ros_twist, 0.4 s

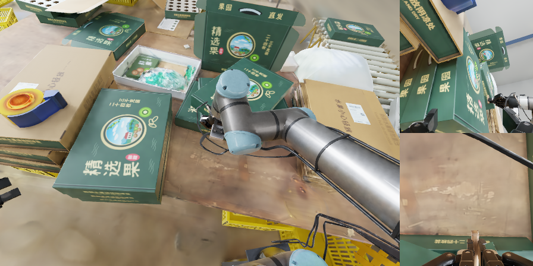R 479 -168 193, 26 -5 -96, 38 92 6, 9. L 315 418 251, 55 -79 -27, -8 -37 92, 87. Camera 77 3 767, 56 -16 -81, -16 -98 8

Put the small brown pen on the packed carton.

right_twist: {linear: {x: 0.121, y: 0.270, z: 0.081}, angular: {x: 0.12, y: -0.12, z: -0.06}}
right_gripper: {position: 0.000}
left_twist: {linear: {x: 0.000, y: 0.000, z: 0.000}, angular: {x: 0.00, y: 0.00, z: 0.00}}
left_gripper: {position: 0.088}
